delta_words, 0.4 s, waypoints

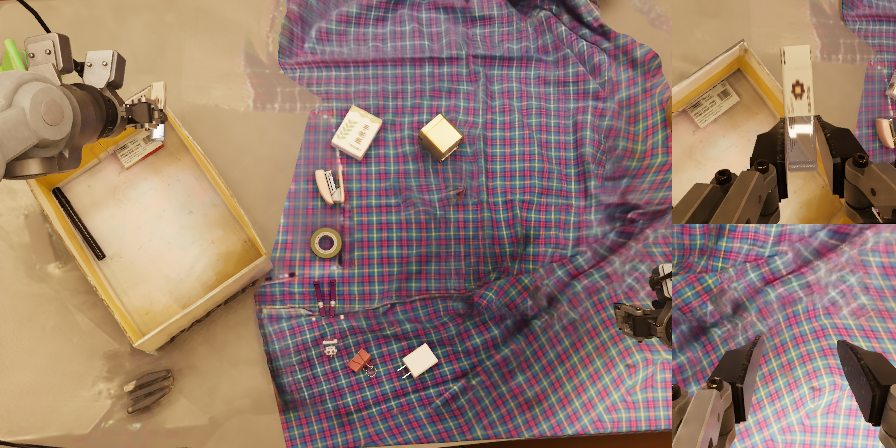R 402 1087 140, -3 95 30, 100 0 9, 52. L -242 1033 386, 24 92 31, 97 -26 2, 19. Camera 1238, 0 97 23, 100 0 0

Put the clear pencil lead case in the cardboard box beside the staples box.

R right 0 tipaway 0 close 1 L left 15 down 118 away 11 tipaway 1 ccw 26 tipright 4 close 14
